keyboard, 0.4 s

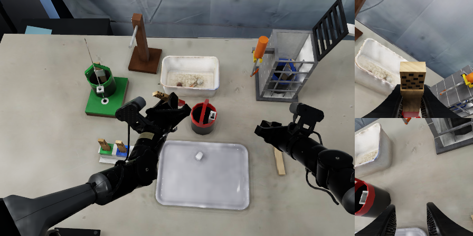R 221 709 321, -28 65 71, 89 45 -6, 30. L -36 637 365, 28 29 92, 76 -65 -3, 17. Camera 850, -2 90 44, 100 3 0

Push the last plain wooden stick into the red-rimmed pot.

R> d37 f59 s55 k7 q5 l18 L> a61 f51 s53 k4 e5 j27 x17
